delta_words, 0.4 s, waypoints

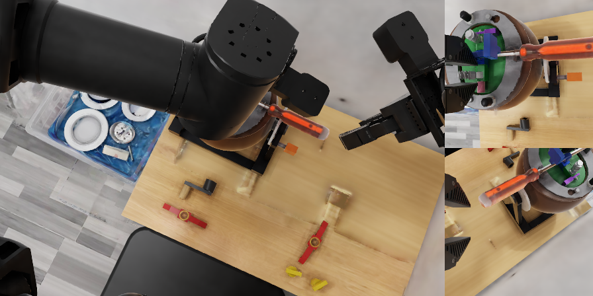R 232 647 175, -25 97 4, 84 19 51, 43. L 3 658 241, -17 97 14, -47 5 -88, 25. Camera 884, 0 97 23, 100 0 0

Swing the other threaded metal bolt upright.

R right 0 open 1 L left 6 down 4 away 2 tipnear 8 tipright 14 close 7
